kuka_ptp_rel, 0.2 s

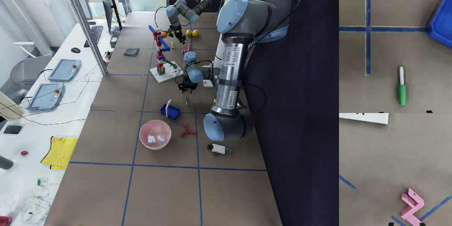R joints 37 -75 118 -112 130 13, 306 -317 128, -35 -8 -93, 61 -78 -17, 37. L joints -21 -99 -121 -94 -104 -167, 275 262 85, 0 0 -100, 100 4 0, 57. Camera 360 1117 1016, 3 -58 -82, -100 -4 -2

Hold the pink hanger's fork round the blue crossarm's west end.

R: PTP_REL {A1 1.07, A2 0.70, A3 -2.62, A4 -1.81, A5 3.03, A6 1.91}
R: GRIP(37.4)
L: GRIP(57.3)
